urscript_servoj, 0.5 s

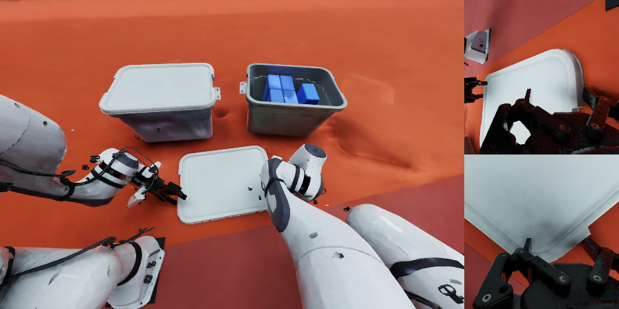R joints -43 -50 96 -166 86 122 103, 229 -223 13, -11 9 -99, 74 -66 -15, 88. L joints -6 6 5 -163 -54 122 51, 202 240 42, -40 -67 -62, -9 71 -70, 88. Camera 67 22 694, 50 -5 -86, -6 -100 2
servoj([-0.7551, -0.8676, 1.6742, -2.9032, 1.5088, 2.1231, 1.7971]) # right
rq_move(0) # right
servoj([-0.0972, 0.1095, 0.0888, -2.8466, -0.9471, 2.1281, 0.8961]) # left
rq_move(0) # left

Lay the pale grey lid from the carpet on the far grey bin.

servoj([-0.6752, -0.8786, 1.5188, -2.8991, 1.3833, 2.0700, 1.8575]) # right
servoj([-0.1108, -0.0065, 0.0797, -2.8557, -0.9204, 2.0740, 0.7975]) # left
rq_move(1) # left
